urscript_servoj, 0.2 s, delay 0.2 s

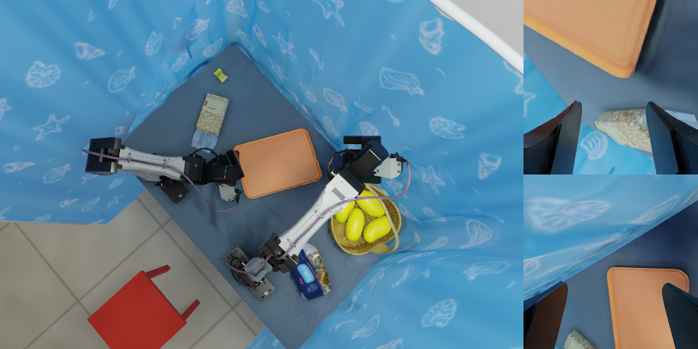R joints 4 115 126 -60 -1 47, 498 -165 276, 66 7 -75, -49 -72 -49, 86. L joints -48 66 33 -30 -19 66, 225 113 79, 53 -9 -85, -79 30 -53, 58. Camera 137 -149 1356, 10 11 -99, 74 -67 0
servoj([0.0687, 2.0008, 2.1911, -1.0396, -0.0204, 0.8178]) # right
rq_move(3) # right
servoj([-0.8304, 1.1475, 0.5679, -0.5218, -0.3285, 1.1536]) # left
rq_move(85) # left

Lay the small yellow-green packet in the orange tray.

servoj([0.0649, 2.0163, 2.2192, -1.0486, -0.0202, 0.8050]) # right
rq_move(0) # right
servoj([-0.5380, 1.1976, 0.6756, -0.6717, -0.1947, 1.4179]) # left
rq_move(84) # left
